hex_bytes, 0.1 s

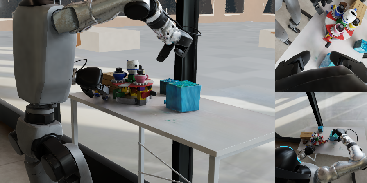R 85 174 1268, -46 77 44, 36 -29 89, 39, tips -27 54 126, -27 100 119, -53 38 50. L -148 349 1436, 19 82 53, 91 6 -42, 39, tips 22 60 122, 26 105 126, 50 39 48. Camera 372, 0 22 97, 100 -1 0

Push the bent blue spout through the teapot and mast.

80080080080080080087A8008008008008008008008008008028198037DE80C7FDA0A800800800800800800800800800
